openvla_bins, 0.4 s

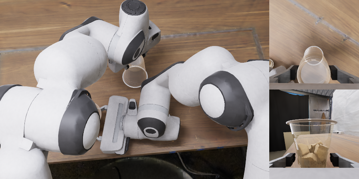R -133 115 1152, -98 -5 21, 14 -89 44, 77. L 1 -103 1170, 1 44 90, 77 -58 27, 64. Camera 1145, 0 -43 -90

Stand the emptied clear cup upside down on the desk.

125 128 128 128 128 128 253 128 129 129 128 128 128 207
